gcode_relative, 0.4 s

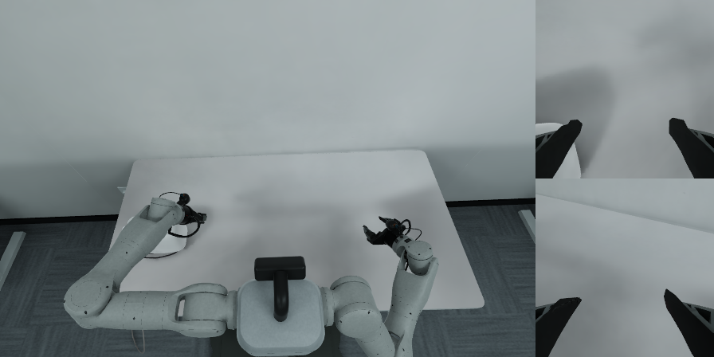R 363 -408 181, 77 30 -56, 38 -92 4, 82. L 408 324 207, 39 -22 -89, -30 -95 10, 82. Camera -137 18 1308, 55 0 -84, -3 -100 -2

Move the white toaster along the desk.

T2 G91 G1 X-24.4 Y41.5 Z1.8 A4.2 B6.2 C9.1 S82.2
